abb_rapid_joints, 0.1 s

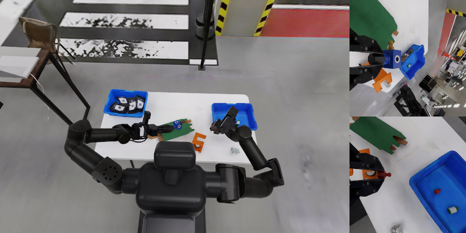R joints -12 -53 11 -121 -145 24 -89, 407 -251 198, 26 12 -96, -52 -82 -25, 18. L joints -89 59 -127 -115 99 -9 -10, 414 30 191, 33 -85 -40, -68 -51 52, 25. Camera -150 -28 1323, 50 3 -86, 5 -100 -1
T_ROB_R: MoveAbsJ [-12.5,-52.9,11.3,-121.3,-144.6,24.0,-89.3], vmax, fine, tool0;
T_ROB_R: g_MoveTo 17.6;
T_ROB_L: MoveAbsJ [-89.2,59.0,-127.5,-115.0,98.9,-9.3,-9.9], vmax, fine, tool0;
T_ROB_L: g_MoveTo 24.9;

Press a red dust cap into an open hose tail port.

T_ROB_R: MoveAbsJ [-16.7,-55.7,13.8,-124.1,-149.6,23.7,-88.9], vmax, fine, tool0;
T_ROB_R: g_MoveTo 0.0;
T_ROB_L: MoveAbsJ [-89.2,57.9,-128.1,-112.6,93.8,-10.3,-11.7], vmax, fine, tool0;
T_ROB_L: g_MoveTo 0.0;
